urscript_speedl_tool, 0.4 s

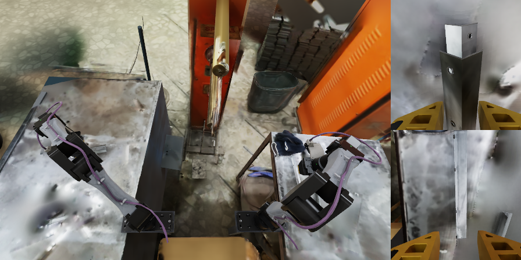R 463 809 267, -2 99 14, 100 2 0, 29. L -531 885 384, 1 100 -1, -18 2 98, 26. Camera 921, 1 87 49, 100 -1 0

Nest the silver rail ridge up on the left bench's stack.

speedl(in_tool([-0.024, -0.033, 0.131, 0.13, -0.27, -0.02]), a=5) # right
rq_move(179) # right
speedl(in_tool([0.016, 0.000, 0.039, 0.01, -0.01, 0.00]), a=5) # left
rq_move(255) # left
